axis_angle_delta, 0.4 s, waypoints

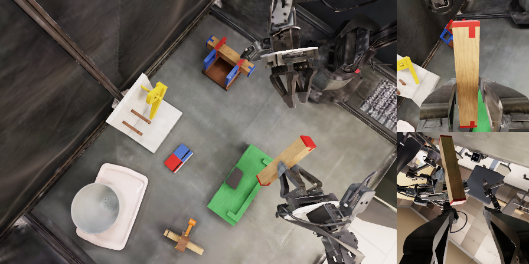R 37 -226 243, -70 61 -37, -39 -76 -51, 37. L -38 -112 193, 76 -51 -40, -65 -54 -54, 28. Camera 97 35 766, 12 -14 -98, -77 -64 0

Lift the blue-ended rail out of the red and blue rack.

right position: 6.5 -3.6 -4.0; rotation: -0.54 -0.84 0.03 30.3; gripper: 3.8
left position: 1.0 4.5 -4.8; rotation: 0.70 0.69 -0.20 30.8; gripper: 0.0
